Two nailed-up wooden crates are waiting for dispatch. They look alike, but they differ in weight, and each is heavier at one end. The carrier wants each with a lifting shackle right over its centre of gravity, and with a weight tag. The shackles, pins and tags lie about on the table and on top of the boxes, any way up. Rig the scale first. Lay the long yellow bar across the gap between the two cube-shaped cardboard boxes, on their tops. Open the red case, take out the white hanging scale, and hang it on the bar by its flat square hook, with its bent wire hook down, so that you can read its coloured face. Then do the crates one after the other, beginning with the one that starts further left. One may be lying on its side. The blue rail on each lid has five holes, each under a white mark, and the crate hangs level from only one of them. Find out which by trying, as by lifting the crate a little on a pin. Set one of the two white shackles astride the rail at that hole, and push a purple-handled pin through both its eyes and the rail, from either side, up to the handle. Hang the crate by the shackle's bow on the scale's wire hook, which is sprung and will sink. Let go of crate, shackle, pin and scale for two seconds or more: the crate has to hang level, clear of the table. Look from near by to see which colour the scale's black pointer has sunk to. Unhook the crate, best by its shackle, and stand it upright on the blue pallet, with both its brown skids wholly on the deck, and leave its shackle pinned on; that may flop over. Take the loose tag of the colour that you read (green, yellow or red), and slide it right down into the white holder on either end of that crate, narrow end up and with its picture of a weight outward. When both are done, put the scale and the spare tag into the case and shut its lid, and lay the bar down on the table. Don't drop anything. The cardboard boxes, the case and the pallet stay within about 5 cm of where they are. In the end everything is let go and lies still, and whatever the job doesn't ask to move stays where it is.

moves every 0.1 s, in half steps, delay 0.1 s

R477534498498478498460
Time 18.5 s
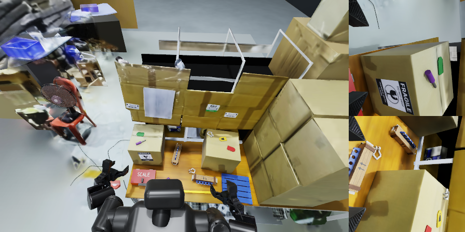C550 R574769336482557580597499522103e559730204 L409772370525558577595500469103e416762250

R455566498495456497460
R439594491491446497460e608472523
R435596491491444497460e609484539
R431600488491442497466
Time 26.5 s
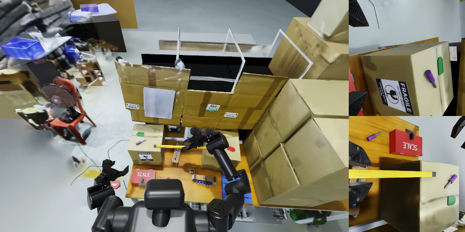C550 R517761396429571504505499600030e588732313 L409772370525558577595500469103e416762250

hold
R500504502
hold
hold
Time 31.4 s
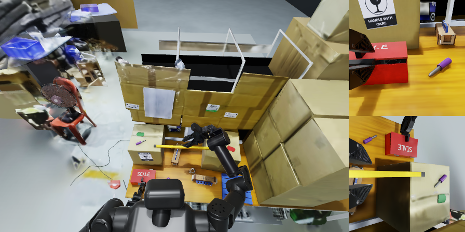C550 R517750396429570503505500600035e589727316 L445810345515554583491584447023e381739242

L502422544476496504500
L504424556478492502500
L504428568478490502500
L506434578478490502500
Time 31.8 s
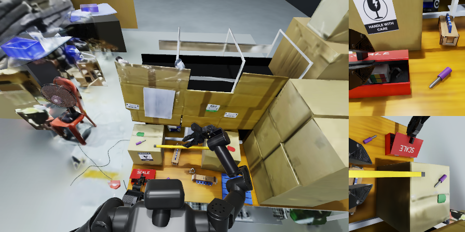C550 R517750396429570503505500600035e589727316 L444798351510572569489570429023e380742251

L506440588482490499500
L507448592482490501500
L504464566492492501500
L505472570492494499500
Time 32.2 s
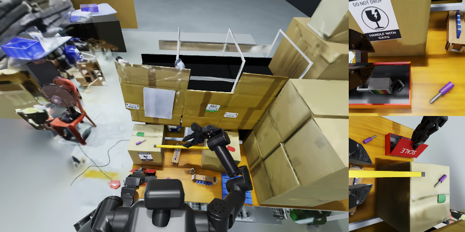C550 R517750396429570503505500600035e589727316 L445790364505583556493556418023e389754268

L504490566478494500500
L500482565488494500500
L502484557494496501500
L504500542488498500500
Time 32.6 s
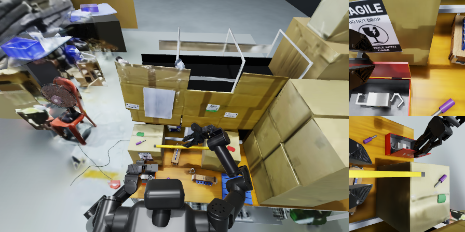C550 R517750396429570503505500600035e589727316 L445789374503589546496546412023e396758283

L504500546486500501500
L502500546488500500500
L500496533
L501496514
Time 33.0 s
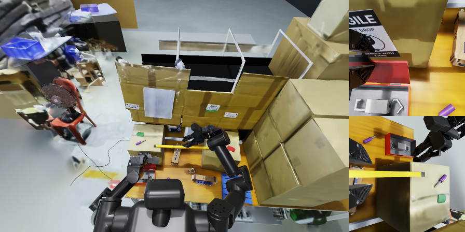C550 R517750396429570503505500600035e589727316 L446790382502593538496538407023e399758293

L501480494
L501462486
L501434486e426428572
L499420486e379348630
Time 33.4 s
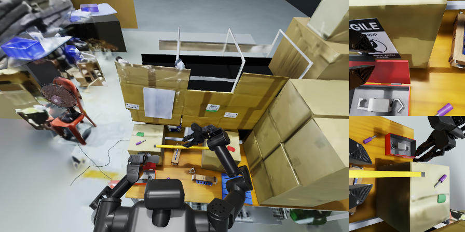C550 R517750396429570503505500600035e589727316 L447785380504593536498536407023e398755297

L482438503506502509500
L480462516508502509500
L495488507
hold
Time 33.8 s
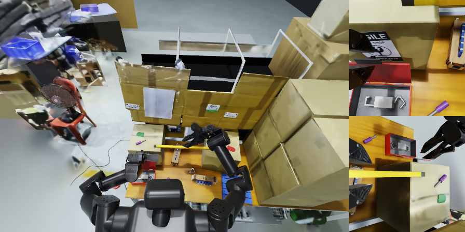C550 R517750396429570503505500600035e589727316 L446777379502593537496537407023e385739311

hold
hold
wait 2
L502530457494500491521
L503560416491500481521
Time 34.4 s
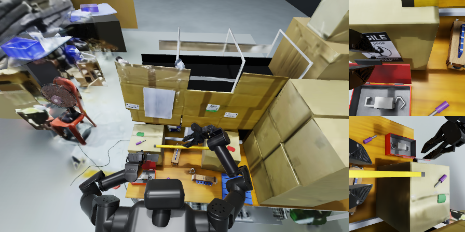C550 R517750396429570503505500600035e589727316 L446777378503593538497538407025e384739309

L500598400477502488516
L498616411469502499506
L499618441465502510500
L503618461461500519500e542516539
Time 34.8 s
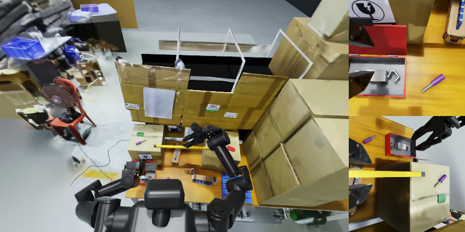C550 R517750396429570503505500600035e589727316 L446795363508597524497524403043e382742300

L506596487465500521500e548508562
L506568509473500519500
L504532513486500511500
L505508507
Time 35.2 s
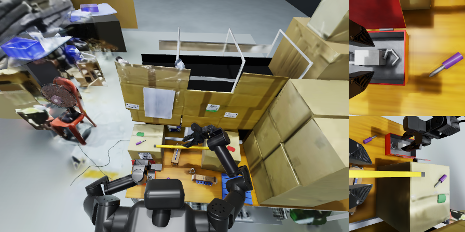C550 R517750396429570503505500600035e589727316 L447812359496600501496501400043e389745308

hold
hold
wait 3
L502520500
L502538500500502500500
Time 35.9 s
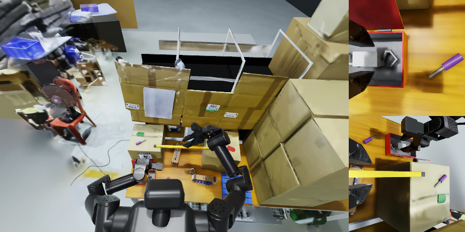C550 R517750396429570503505500600035e589727316 L447813360495600500496500400043e391745309

L501540496
L499534494e498498502
L500528498e497494507
L494524503
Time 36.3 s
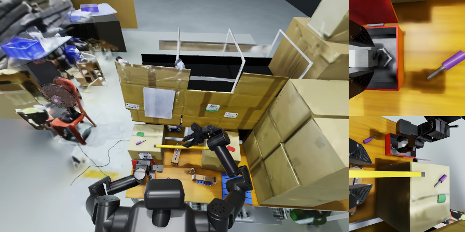C550 R517750396429570503505500600035e589727316 L448820359496600500494499400043e392746308

L495514505
L500506498
L500502498500500500460
L500502498500500500460
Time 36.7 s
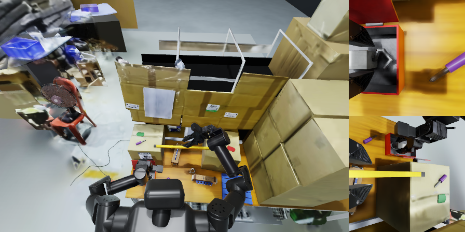C550 R517750396429570503505500600035e589727316 L447823360495600500495500400039e392746309

L500502498502500500467
L500502498502500500469
L500502498500500500469
L500502498500498500469
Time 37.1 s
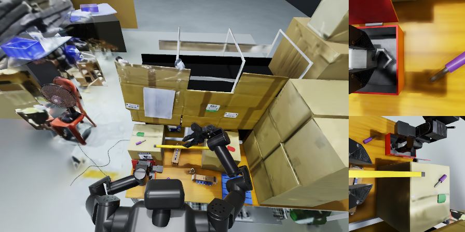C550 R517750396429570503505500600035e589727316 L447823360495600501494501400032e392746308

L500472498
L500444498
L499424506
L497422509e479452540
